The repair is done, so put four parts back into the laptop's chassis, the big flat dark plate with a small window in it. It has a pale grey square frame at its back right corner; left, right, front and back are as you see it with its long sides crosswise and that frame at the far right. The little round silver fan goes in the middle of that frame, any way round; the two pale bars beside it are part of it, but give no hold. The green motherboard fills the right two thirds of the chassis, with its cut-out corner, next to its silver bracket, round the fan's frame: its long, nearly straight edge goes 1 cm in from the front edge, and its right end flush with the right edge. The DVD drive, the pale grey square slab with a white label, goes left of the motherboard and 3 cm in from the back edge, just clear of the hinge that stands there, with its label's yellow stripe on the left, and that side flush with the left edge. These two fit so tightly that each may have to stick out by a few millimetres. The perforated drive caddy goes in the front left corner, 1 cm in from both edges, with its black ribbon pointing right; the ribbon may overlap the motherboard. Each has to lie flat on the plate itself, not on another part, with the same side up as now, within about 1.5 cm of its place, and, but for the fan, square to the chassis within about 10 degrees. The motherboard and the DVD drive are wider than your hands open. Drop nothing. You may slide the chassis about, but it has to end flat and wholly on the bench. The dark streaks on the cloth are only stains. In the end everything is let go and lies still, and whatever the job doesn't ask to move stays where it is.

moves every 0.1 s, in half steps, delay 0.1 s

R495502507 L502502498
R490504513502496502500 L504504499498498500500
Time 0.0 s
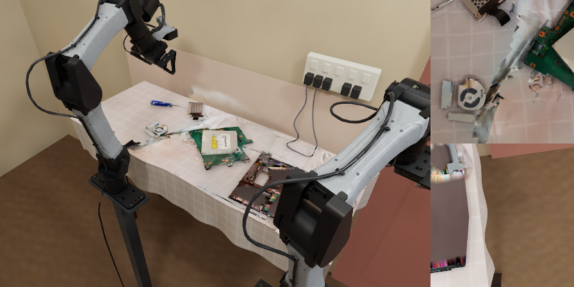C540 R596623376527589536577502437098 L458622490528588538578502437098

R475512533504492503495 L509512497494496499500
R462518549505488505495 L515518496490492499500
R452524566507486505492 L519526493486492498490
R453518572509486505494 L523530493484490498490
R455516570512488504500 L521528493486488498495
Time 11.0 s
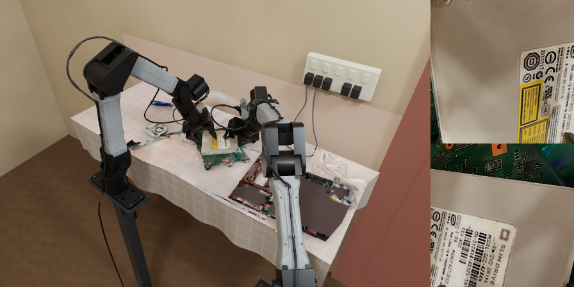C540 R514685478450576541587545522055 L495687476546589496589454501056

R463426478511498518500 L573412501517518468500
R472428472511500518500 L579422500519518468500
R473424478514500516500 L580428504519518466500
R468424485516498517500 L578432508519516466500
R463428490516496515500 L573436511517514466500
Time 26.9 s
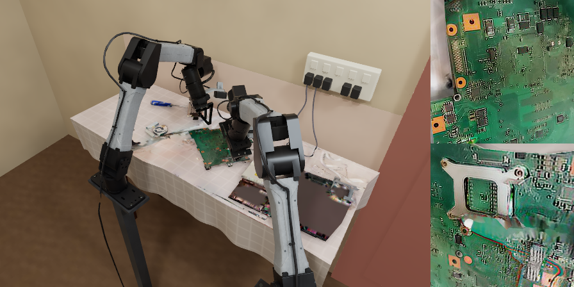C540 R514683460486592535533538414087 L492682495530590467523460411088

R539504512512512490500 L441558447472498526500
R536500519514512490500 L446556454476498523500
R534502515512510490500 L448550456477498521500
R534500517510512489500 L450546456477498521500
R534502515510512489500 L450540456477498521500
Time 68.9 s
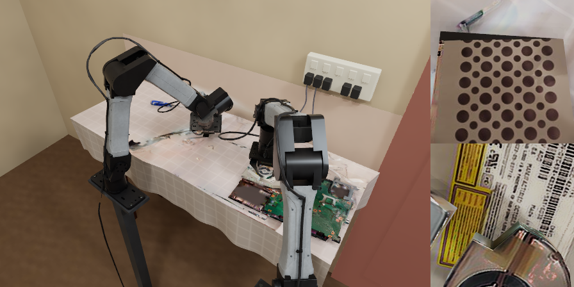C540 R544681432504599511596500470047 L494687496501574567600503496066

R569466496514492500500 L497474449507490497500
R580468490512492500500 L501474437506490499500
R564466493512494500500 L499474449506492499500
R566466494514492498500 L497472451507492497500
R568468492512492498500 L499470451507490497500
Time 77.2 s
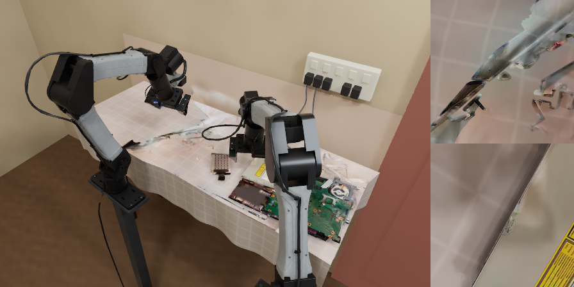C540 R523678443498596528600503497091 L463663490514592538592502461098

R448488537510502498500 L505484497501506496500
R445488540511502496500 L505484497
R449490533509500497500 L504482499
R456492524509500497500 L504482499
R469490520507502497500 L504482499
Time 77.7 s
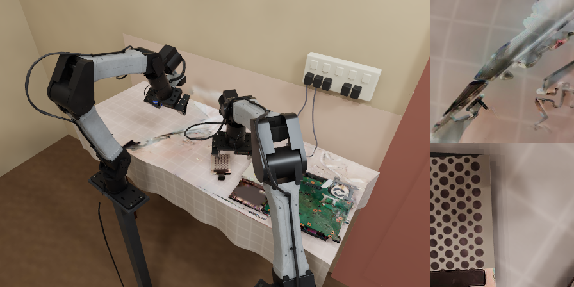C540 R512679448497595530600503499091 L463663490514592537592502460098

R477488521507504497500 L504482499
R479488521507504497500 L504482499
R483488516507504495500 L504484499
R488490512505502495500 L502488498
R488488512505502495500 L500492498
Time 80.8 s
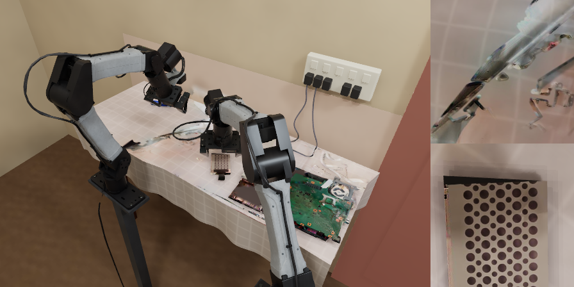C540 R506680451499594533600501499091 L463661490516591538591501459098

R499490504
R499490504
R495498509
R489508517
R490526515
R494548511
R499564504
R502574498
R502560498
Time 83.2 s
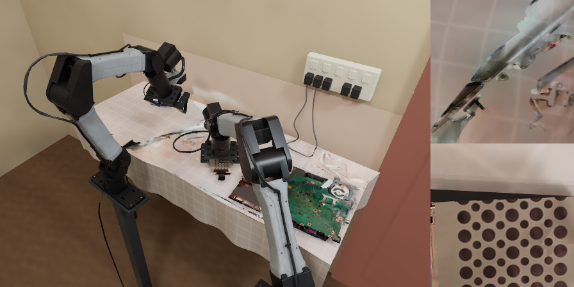C540 R504692453498593537600502499076 L463661490516591538591501459098

R504532488494500499492
R503528490494500499492
R503528490494500499492
R503528490494500499492
R503528490494500499492
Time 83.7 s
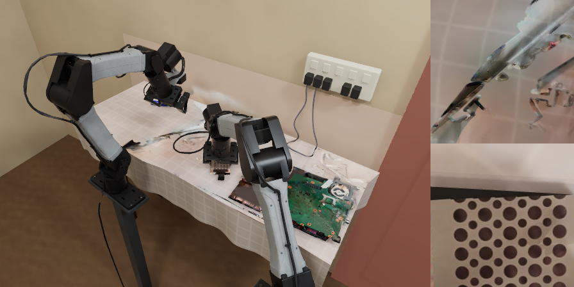C540 R504692453499593537600502499066 L463661490516591538591501459098

R503528490494500499495
R503528490494500499495
R503528490494500499506
R503528490494500499500
R503526490494500499500
R503526490494500499500
R503526490494500499500
R503526490494500499500
R503526490494500499500
R504526488494500497500
R504512488494500499500
R504500488494500499500
R503464490494492497500
R503428490494484497500
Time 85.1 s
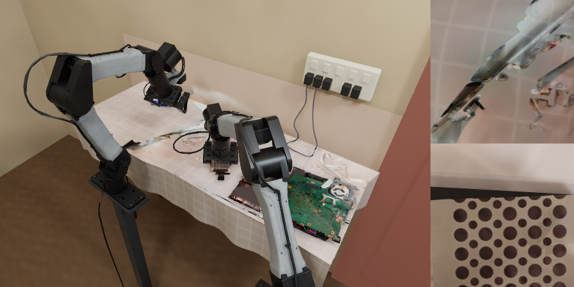C540 R505692453499593536600501499066 L463661490516591538591501459098

R506418485494470497500
R508416485500458500500
R519428464502450502500
R531430452503446505500
R541436439505446505500
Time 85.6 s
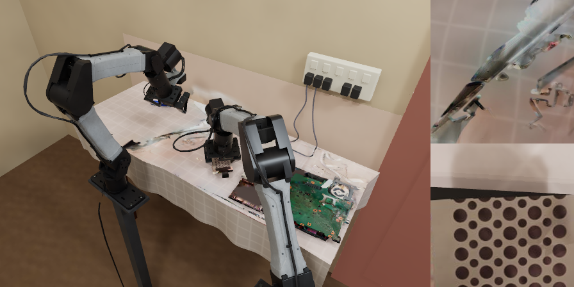C540 R509686445494595529598500522066 L463661490516591538591501459098

R541440441511446508500
R529446454513454508500
R527450455513454508500
R527452455515452508500
R527456455513456508500
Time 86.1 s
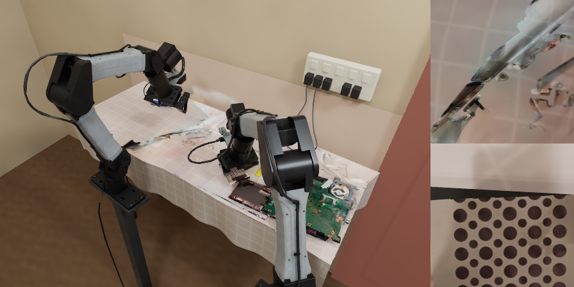C540 R517684433486596526590501543066 L463661490516591538591501459098

R532458450513456508500
R532460450513454508500
R525466451513456508500
R523468455511452508500
R519470456513446510500
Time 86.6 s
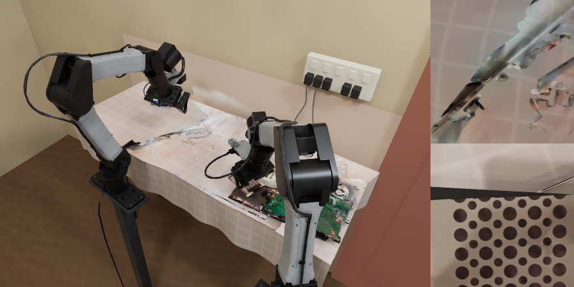C540 R526684422480595523579502561066 L463661490516591538591501459098

R514476464511442510500
R509480469509440509500
R495490481509444509500
R488502484507452509500
R486512486503466509500
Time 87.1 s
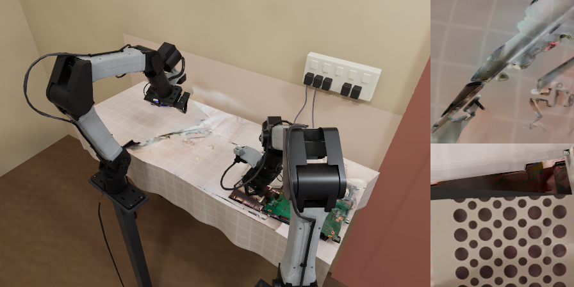C540 R531684418472594520558500581066 L463661490516591538591501459098

R488520488501478508500
R491520493501486508500
R492510497503492509500
R492504501503494509500
R492504501503494509500
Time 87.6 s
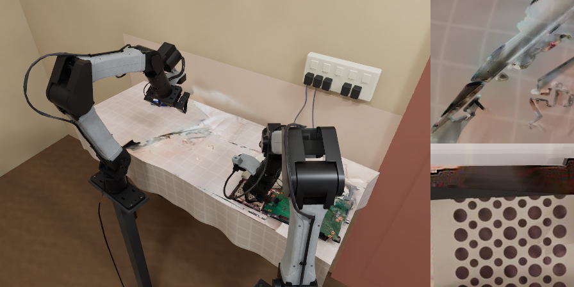C540 R530689417471594517552501585066 L463661490516591538591501459098

R492508501503496509500
R492512497501496508500
R495512495499496508500
R495510495499496506500
R495510495499496506500
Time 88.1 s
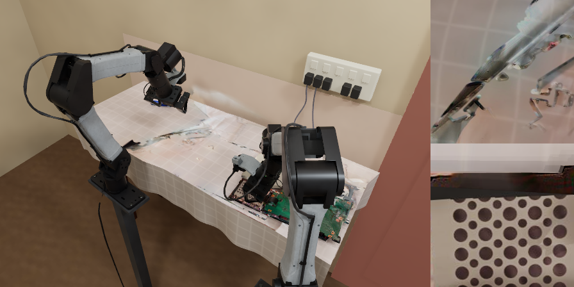C540 R530690417469593518552500585066 L463661490516591538591501459098

R495510493499496506500
R495510495499496506500
R495510493499496506500
R495510493497496506500
R495510493497496506500
R495510493497496504500
R495500493497496506500
R497492493497496506500
R497492493499496504514
R495492495497496506510
R495492493497496506505
R497492493499496504500
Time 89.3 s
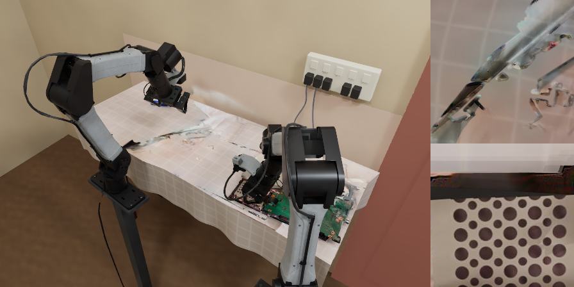C540 R530690417469593518552501585076 L463661490516591538591501459098

R495490495499496504500
R495490495499496504500
R497490495499496504500
R497484495499496504500
R497478495499496506500
R497462495499496506500
R497446495499496504500
R501420494501498506500
R507400495503502507500
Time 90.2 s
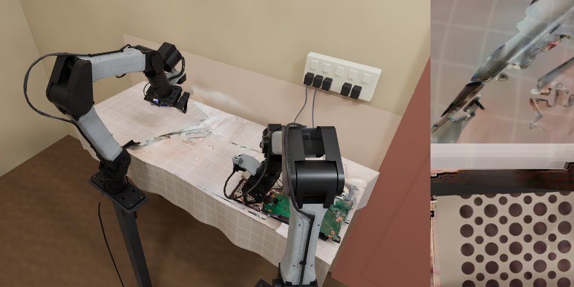C540 R530687417469594516552502585076 L463661490516591538591501459098

R522380485505510507500
R535368479505518507500
R556370464503530509517
R567376455502538510517
R575386446500544512514
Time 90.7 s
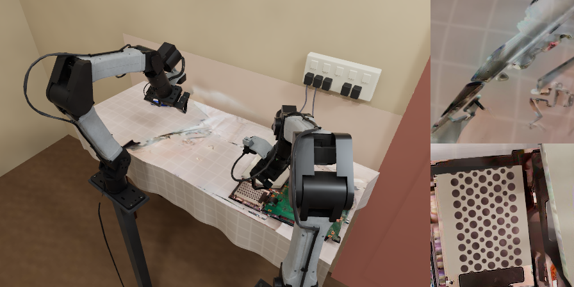C540 R539669416472593525563499577092 L463661490516591538591501459098

R573390444502544512506
R558402452502538512500
R545414458502532510500
R523434467502522510500
R510448471502516510500
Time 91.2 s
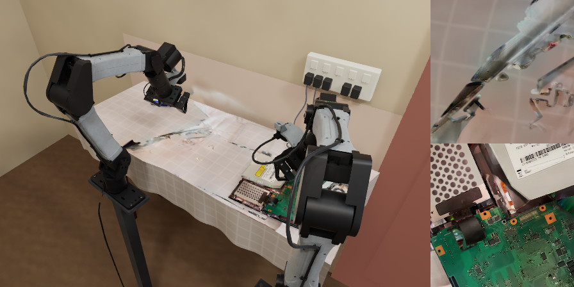C540 R554655409477592533581499558097 L463661490516591538591501459098

R499458478503508509500
R494460485505504509500
R489462490507502507500
R489462492509500507500
R491462495509500507500
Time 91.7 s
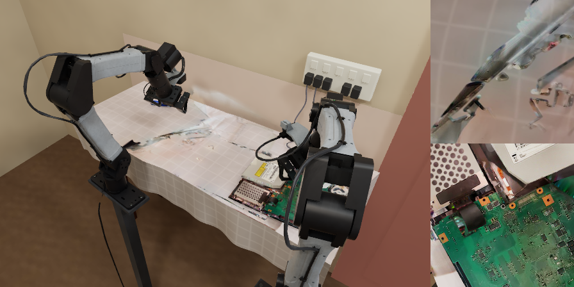C540 R555655407478592532584502555097 L463661490516591538591501459098

R491462495509500505500
R491464493509500505500
R489464492509500505500
R491464495507500505500
R491464495507500505500
R491466495507500505500
R491466495507500505500
R491466495507498505500
R491466495507498505500
R491466495507498505500
R491466495507498505500
R491466495507498505500
R491470495507498505500
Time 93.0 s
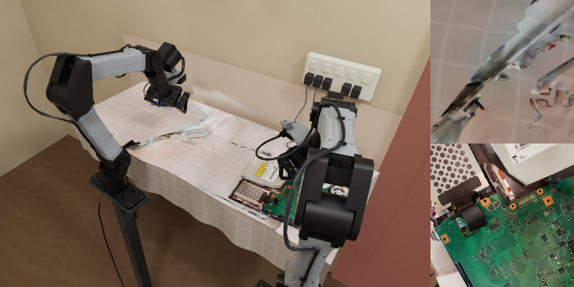C540 R555652407477591533584502555097 L463661490516591538591501459098

R493478495505500505500
R495490495
R498498498
hold
hold
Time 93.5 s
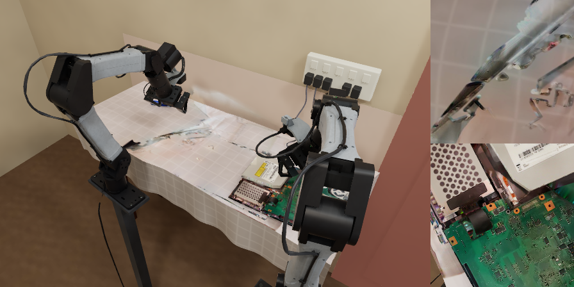C540 R554650407475591535584502555097 L463661490516591538591501459098

hold
hold
hold
hold
hold
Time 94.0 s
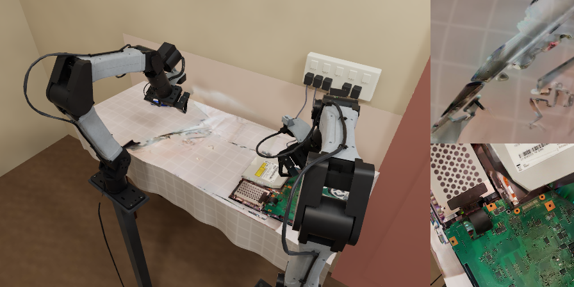C540 R554650407475590535584502555097 L463661490516591538591501459098

hold
hold
hold
hold
hold
